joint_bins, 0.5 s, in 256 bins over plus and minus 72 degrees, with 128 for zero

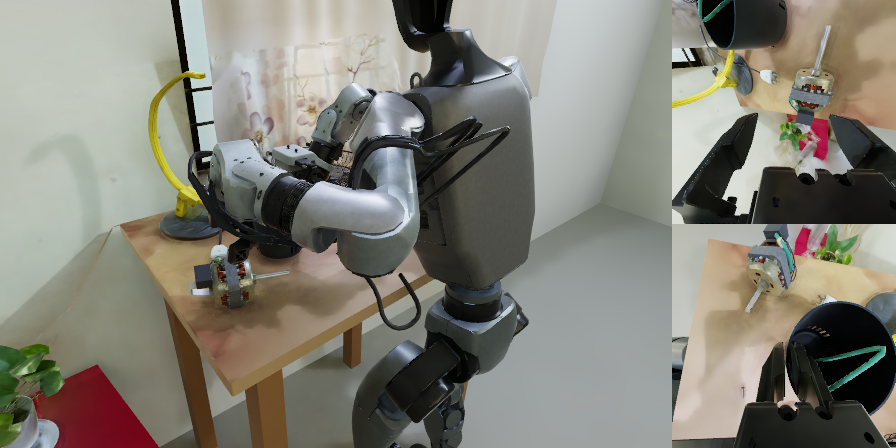R joints -85 -5 56 -1 40 70 25, 202 154 101, -3 59 -81, 99 11 5, 6. L joints 48 47 65 -28 8 -34 -63, 138 303 139, 56 -12 -82, -79 21 -57, 80. Camera -402 533 461, 69 -55 -47, -62 -78 0

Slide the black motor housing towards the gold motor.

135 127 123 113 132 140 119 0 128 128 128 128 128 128 128 255
